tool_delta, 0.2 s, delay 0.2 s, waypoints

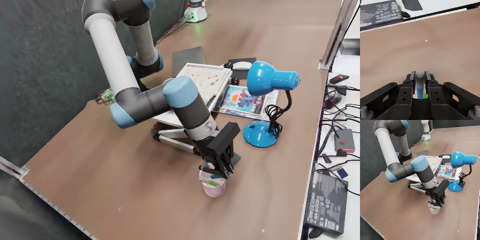R 28 542 281, 31 91 -28, -68 0 -73, 15. Camera 729, -15 72 67, 98 20 0

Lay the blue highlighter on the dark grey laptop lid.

R528462406501492519485
